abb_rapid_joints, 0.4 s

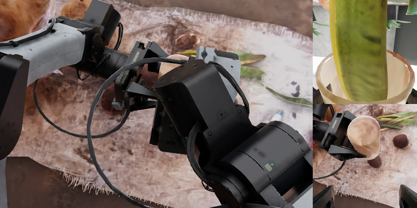R joints 48 61 76 -64 20 38, 220 -61 291, 67 24 -71, 13 -97 -21, 70. L joints -12 114 77 -41 87 -103, 333 -23 180, -20 -98 -4, 98 -20 -1, 68. Camera -100 -69 841, 51 9 -86, 17 -99 0
T_ROB_R: MoveAbsJ [48.2,60.7,75.5,-63.6,19.9,38.0], vmax, fine, tool0;
T_ROB_R: g_MoveTo 69.9;
T_ROB_L: MoveAbsJ [-12.5,113.5,77.2,-40.9,87.4,-103.3], vmax, fine, tool0;
T_ROB_L: g_MoveTo 67.8;

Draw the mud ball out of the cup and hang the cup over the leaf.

T_ROB_R: MoveAbsJ [48.2,60.7,75.5,-63.5,19.9,38.0], vmax, fine, tool0;
T_ROB_L: MoveAbsJ [-12.5,113.4,77.2,-40.5,87.2,-103.5], vmax, fine, tool0;
T_ROB_L: g_MoveTo 98.2;
